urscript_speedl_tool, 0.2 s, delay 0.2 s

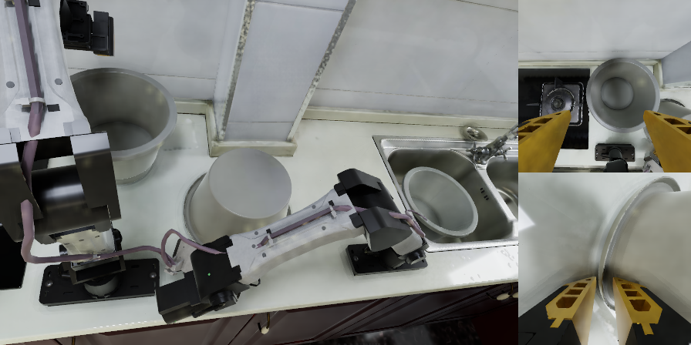R 88 685 282, 9 81 58, 18 -58 79, 21. L -223 374 481, -9 86 50, 98 0 18, 94. Camera 703, 19 78 60, 97 -23 0

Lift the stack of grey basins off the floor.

speedl(in_tool([-0.002, -0.013, 0.025, 0.00, 0.00, 0.00]), a=5) # right
rq_move(199) # right
speedl(in_tool([0.000, 0.000, 0.000, 0.00, 0.00, 0.00]), a=5) # left
rq_move(0) # left
